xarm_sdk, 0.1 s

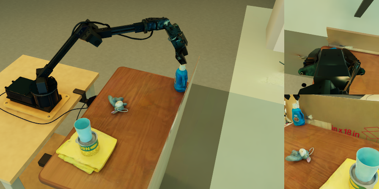R 453 278 152, 50 9 -86, 17 -99 0, 48. Camera 600 -584 730, -26 70 -67, 94 35 0
arm.set_servo_cartesian([453.1, 277.8, 152.2, -179.8, -30.3, 9.6])
arm.set_gripper_position(790)

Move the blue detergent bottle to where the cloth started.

arm.set_servo_cartesian([453.6, 276.5, 134.4, -180.3, -30.4, 9.4])
arm.set_gripper_position(775)
